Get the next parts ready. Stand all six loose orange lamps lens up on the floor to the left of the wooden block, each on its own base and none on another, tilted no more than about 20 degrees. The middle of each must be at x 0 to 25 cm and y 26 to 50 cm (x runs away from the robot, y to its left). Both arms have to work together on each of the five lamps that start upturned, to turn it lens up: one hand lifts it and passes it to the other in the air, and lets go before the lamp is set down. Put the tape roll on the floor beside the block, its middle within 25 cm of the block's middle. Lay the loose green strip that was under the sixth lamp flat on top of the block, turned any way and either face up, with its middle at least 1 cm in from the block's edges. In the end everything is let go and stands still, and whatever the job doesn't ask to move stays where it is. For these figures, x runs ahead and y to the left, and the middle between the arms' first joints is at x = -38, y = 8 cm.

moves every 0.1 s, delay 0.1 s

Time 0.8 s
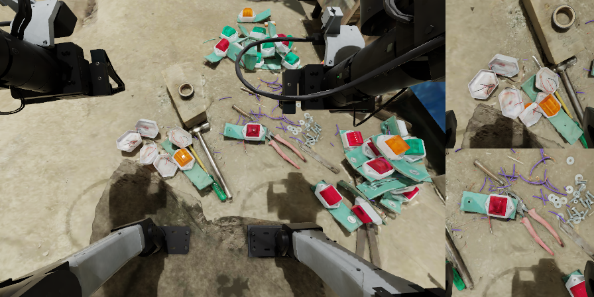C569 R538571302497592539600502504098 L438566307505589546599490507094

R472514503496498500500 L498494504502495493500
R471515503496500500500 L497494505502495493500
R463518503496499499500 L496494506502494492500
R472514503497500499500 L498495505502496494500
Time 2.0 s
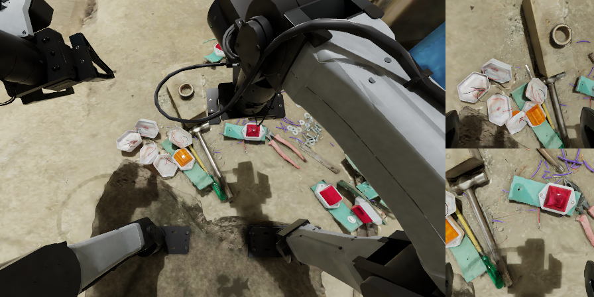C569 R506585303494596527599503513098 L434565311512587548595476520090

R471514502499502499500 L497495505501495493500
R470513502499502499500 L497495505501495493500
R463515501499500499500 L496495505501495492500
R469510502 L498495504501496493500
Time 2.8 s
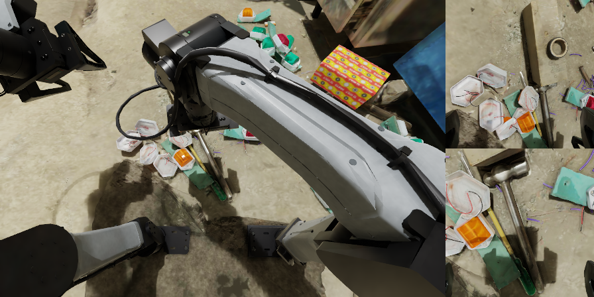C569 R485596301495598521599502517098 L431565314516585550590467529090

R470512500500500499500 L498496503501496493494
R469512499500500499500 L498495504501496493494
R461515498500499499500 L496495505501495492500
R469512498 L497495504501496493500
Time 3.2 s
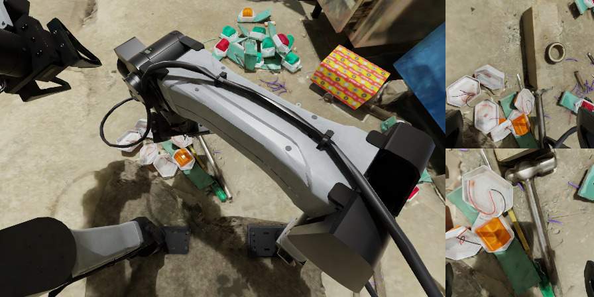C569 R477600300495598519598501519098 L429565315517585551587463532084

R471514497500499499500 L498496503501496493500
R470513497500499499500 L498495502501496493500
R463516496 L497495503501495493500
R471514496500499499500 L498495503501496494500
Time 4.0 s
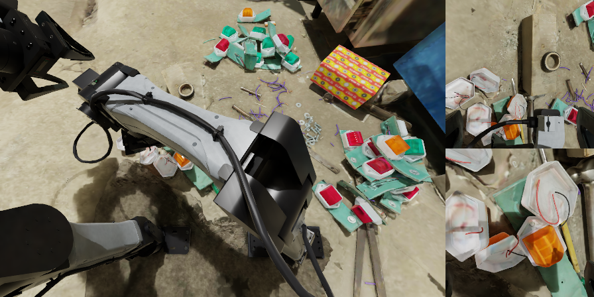C569 R455612297495599516597501525098 L426565317520583552581456539084

R482512495500499498500 L500497500500498495495
R484508498 L500497499500498495495
R483507499501499499500 L500497499500498496500
R487509496 L500497499500498496500
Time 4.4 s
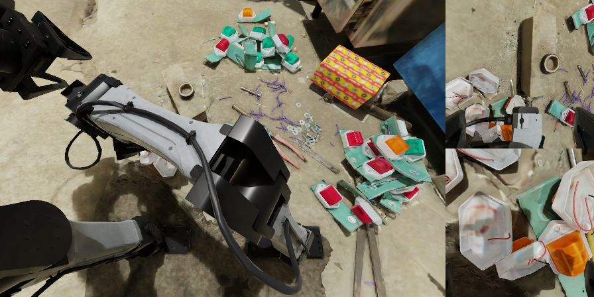C569 R449615296495599515596501527098 L426565318520583553579454541080

R490508496 L501497499500499496500
R491507498500499498500 L501497499500499496500
R494504499 L501497499500499497500
R495505499 L501497499500499497500
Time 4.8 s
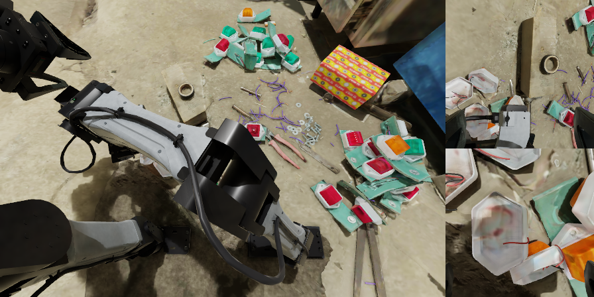C569 R445618295495599515596501528098 L425565318521582553578454542080

R495505498 L501497499500499497500
R493506497 L501497499500499497500
R494506497 L501497499500499497500
R497505497 L501497499500499497500
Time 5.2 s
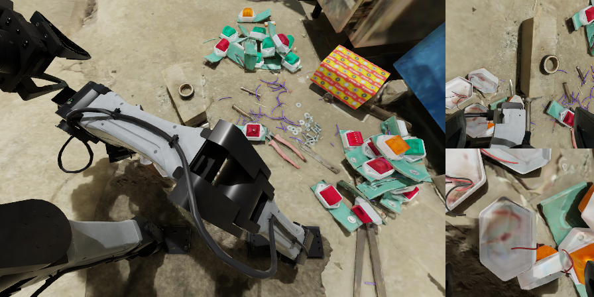C569 R442618295494599516596501529098 L425565318521582553578453542080

R500503498 L502498498
R501502498 L502499498
R501502499 L502500499
R501502499 L501500499
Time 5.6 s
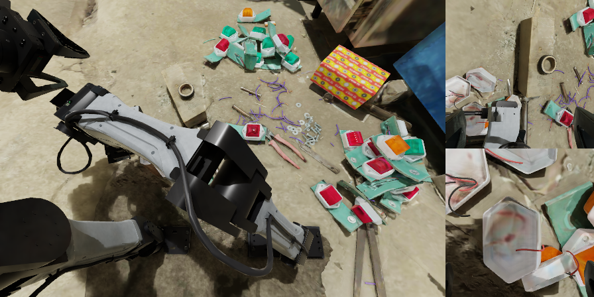C569 R442619295494599516596501529098 L425565317522582553577452543080

R501502498
R501502499
R501502499
R501502498
R501502499
R501502499
R501502498
R501502499
R501502499
R501502499
R501502499
R501502498
R501502499
R501502499
R501502498
R501502498
R501502499
R501502499
R501502499
R501502499
R493504504503500501500 L500500501500499498500
R485506509506500505500 L501500503500498495500
R487516507506499504500 L500501504500497493495
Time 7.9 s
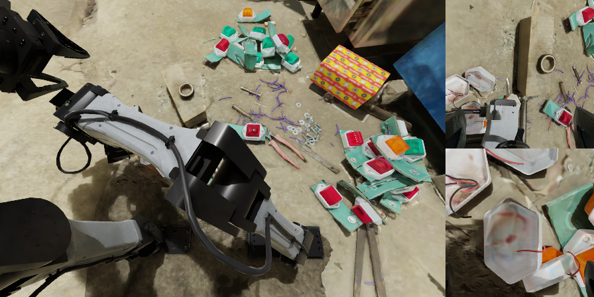C569 R441619295494599516596501529098 L425565317523582553576451543080

R491526503505499502500 L499503506499496492495
R498532499503499499500 L498504507499496492500
R500531499502499499500 L497504508499495492500
R499526503 L496504508499495491500
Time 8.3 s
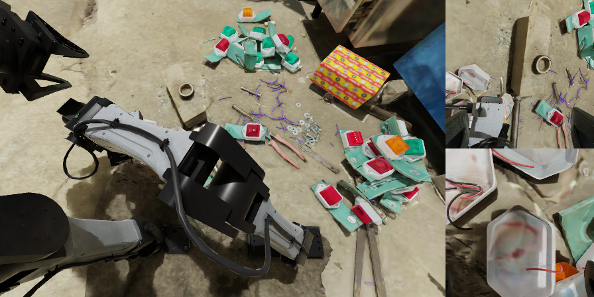C569 R439626296492598519595502530098 L425566318527581553570446546076

R499524505 L495504509499495491500
R500522505501500498500 L495504510499495491500
R503522504 L496504510499495491500
R505519503500500497500 L496503510499495490500
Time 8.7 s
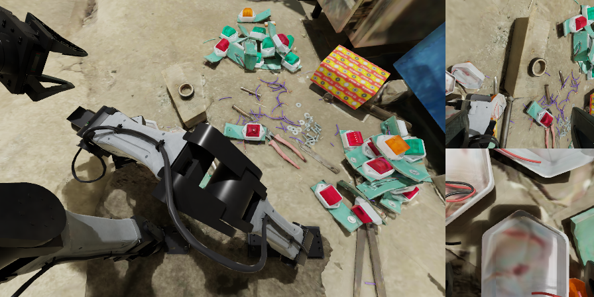C569 R439632296492598519595502530098 L423568320531579553563441551076

R505516502 L495503510499494490500
R506515500499500497500 L494503510499494490494
R506514499499500497500 L495504510498494490494
R506513499498500497460 L495504511499495490500
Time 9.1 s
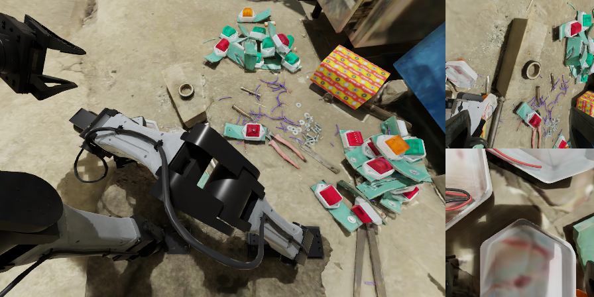C569 R438633297492597521595502530098 L422569323535577553553437556072

R507513499498500497460 L495504510499495489500
R506512498498500497460 L495505510498494489500
R506511498498500497460 L495504510498494489500
R506511498498500497460 L496503510498494489500
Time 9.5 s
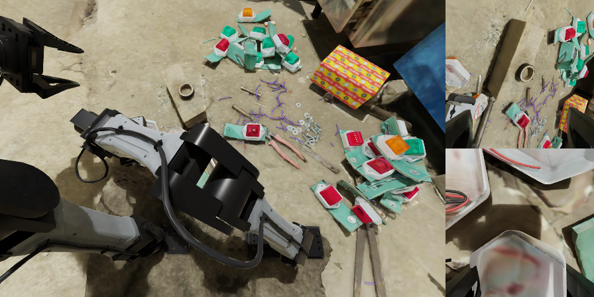C569 R438633297492597521595501530057 L420571325539575553543434561070

R506511498498500497460 L495504510498494489500
R511508495497500495460 L495504510498494489500
R517504493495500492460 L495504510498495489500
R507494493495498497490 L496504510498495489494
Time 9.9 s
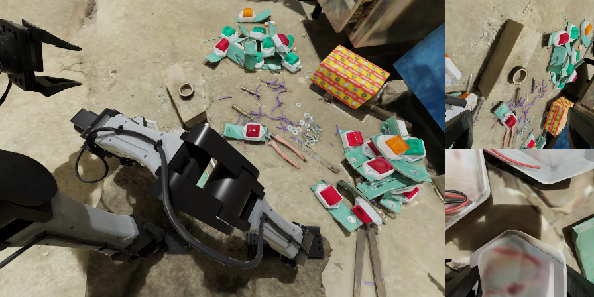C569 R438633297492597521595501530056 L418572327543572554534432565070

R495484493495496502490 L496504510498494489494
R487471501496495510490 L497504509498495489500
R484460509498496515490 L497503509499495490500
R485455514500496517490 L497503508499496491500
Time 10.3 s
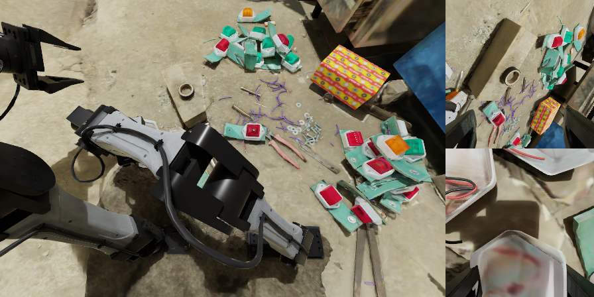C569 R438631295492598516595503532056 L417574330547569555522430568065

R486444522501497523490 L498503508499496491500
R483433528503497529490 L498503509498495491500
R484439524503497526490 L498502509499496492500
R485446524502496527490 L498502509499496492500
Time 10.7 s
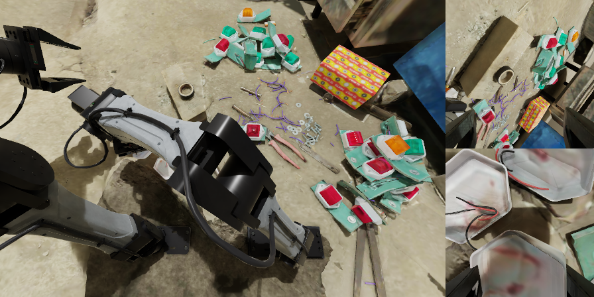C569 R436622301476596515593518532056 L416575331550566556513431571065

R485455525501494528490 L499502509499496491500
R486459529501494530490 L499503509498495489500
R486455535502494533490 L500503510497495489500
R485451537503494535490 L501503509497495488500
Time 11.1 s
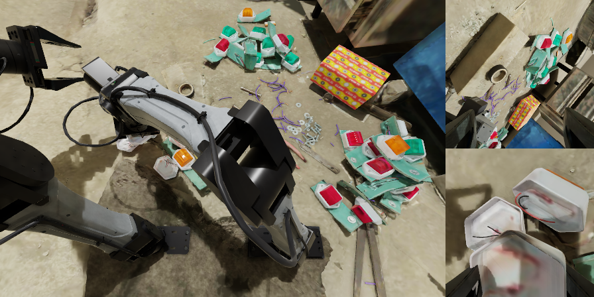C569 R435616310457589513587538531056 L416576333553563556505431572065

R483449536504493537490 L502503509497495488500
R483449534504493537490 L503502509497495488500
R484449533504492538490 L504503509497495488500
R486450533504492538490 L505505510496495487500
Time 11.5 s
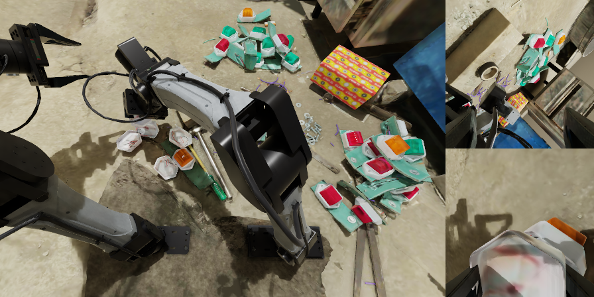C569 R434611322434574512574561530056 L416576335556559558494433574065

R488453532503493537490 L506506510496496487500
R490460530503492536490 L507508510495496486500
R491467528502491535490 L507509509495496486500
R493471525502489534490 L508509510495497486500
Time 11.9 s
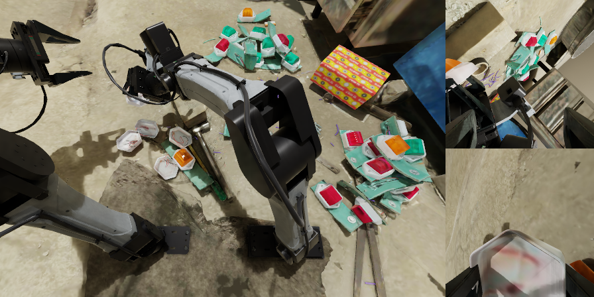C569 R433602334414550511551580531056 L416576337558555560484436575065

R496470523503488534490 L509509510495497486500
R498464521504488534490 L511509511495498487500
R500459520506488534490 L512509511495498487500
R502456518508489532490 L512509511496499488500
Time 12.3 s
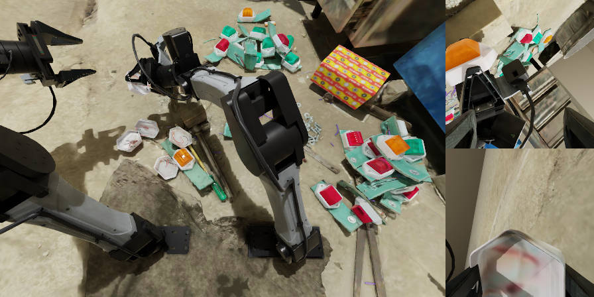C569 R432601343403525506525592530056 L418577339561551560474441576065

R504453516510490530490 L512509511496499488500
R505453511511492525490 L510509509496500490500
R507453506511493523490 L510509508496500491500
R508457503511494520490 L509509507496500493500
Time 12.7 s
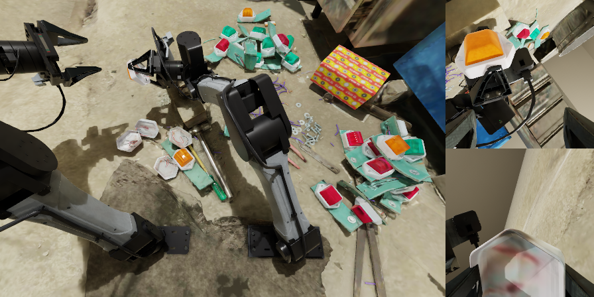C569 R433598350400503502504595530056 L419578341564548560469445577065

R508462501510495518490 L509508507497501494500
R509469501509496515490 L509508506497501494500
R509473501508496514490 L510510506497501494500
R509476501509496515490 L511511507497502494500
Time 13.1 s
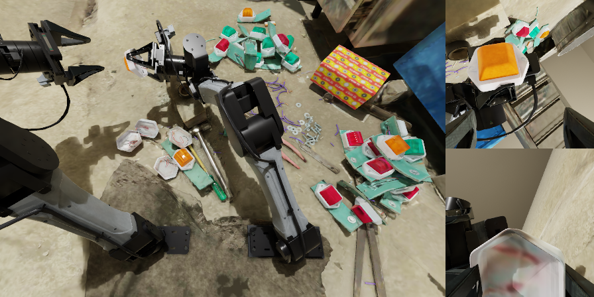C569 R433591352401486498486593534056 L420578343565547560466448578065

R509480500508497512490 L511511506497502495500
R507484497507498509490 L511509505497502495500
R505485496506498506490 L511509504497502496500
R504483496507499505490 L509509503498502496500
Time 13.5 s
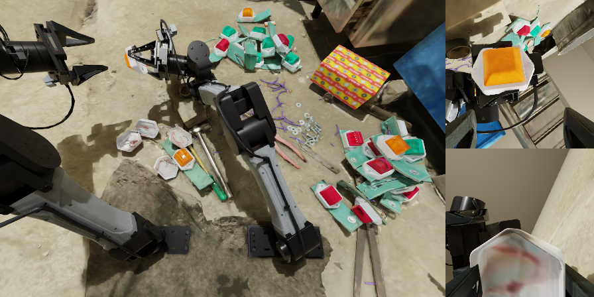C569 R434590353403478495478591535056 L422579344566546559465449579065

R504485497507499504490 L508509503498502496500
R504489497506500503490 L507508502498502497500
R503490497506500503490 L507508502498502497500
R503490498506500503490 L507507502498502497500
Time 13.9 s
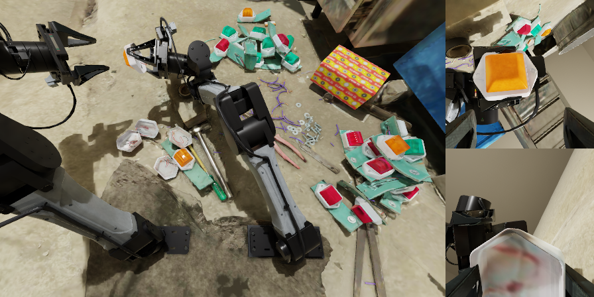C569 R434588353403476494476590536056 L422579344567546559465449579065

R503491498506500502490 L507507502498502497500
R503491498505500502490 L507507502498501497500
R503491498505500502490 L507507502498501497500
R503491498505500502490 L507507502498502497500
R503491498505500502490 L507505501498502497500
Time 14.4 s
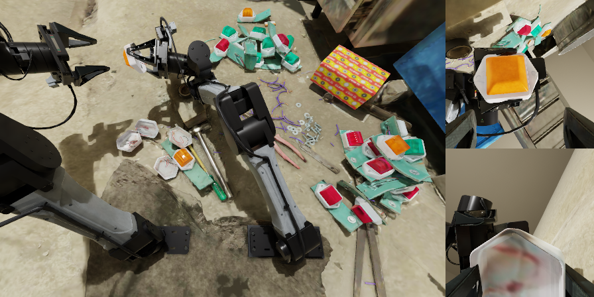C569 R434588353403476494476590536056 L422580344567546559465450579065

R503491498505500502490 L507505501498502497500
R503491498505500502490 L507505501498502497500
R503492498505500502490 L507505501498502497500
R502493499504500502490 L507505501498502497500
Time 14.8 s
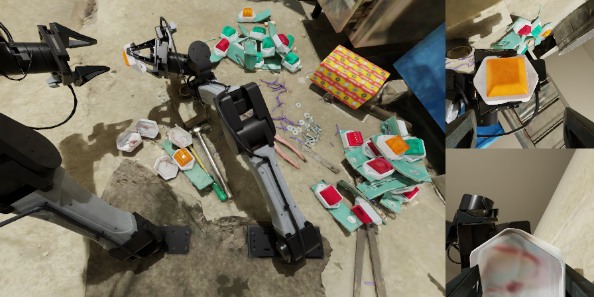C569 R434587352403476493475589538056 L422580344567546559465450579065

R502494500 L507505501498502497500
R502496501 L507505501498502497500
R502499501 L506504501
L504502501
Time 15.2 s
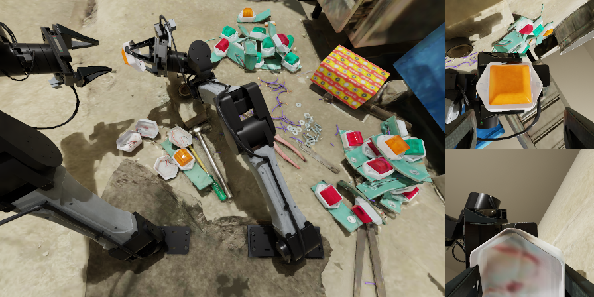C569 R434585352404474492474588540056 L423581345568545558464452580065

hold
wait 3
L501503503499500504500
L501507506498500507500
L508510513498501508500
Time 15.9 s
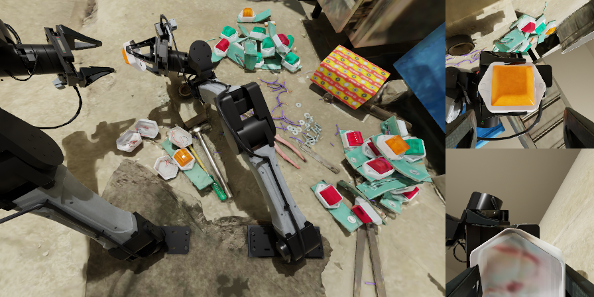C569 R435585352404474493474587541056 L425582345569545556465453581065

L512510518499501509500
L516512520499502508500
L517513520500501507500
L513515514498500504500
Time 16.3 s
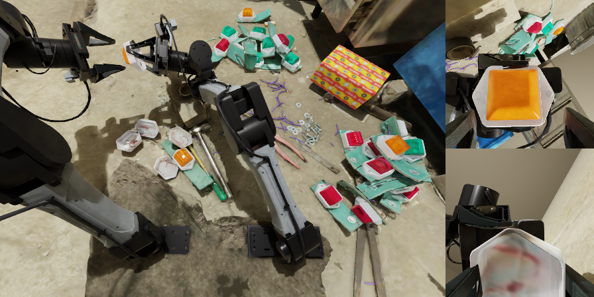C569 R435585352404474493474587541056 L431583349569549553472451583065

L510517509497499503500
L505515505497498502500
L503513503497498502500
R498501499 L500508502498498503500
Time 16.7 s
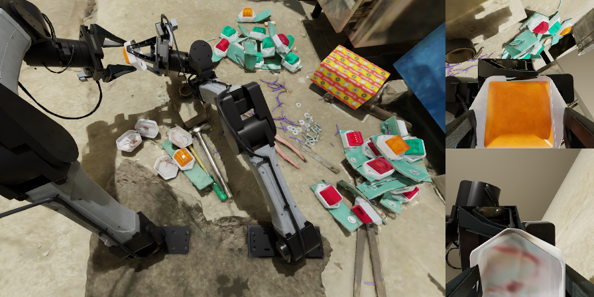C569 R435585353404474493474587541056 L436587351570550550474453584065

R498501499 L499505501499498503500
L499505500499499503460
L499505500499499502460
R498501500 L500503499499499502460
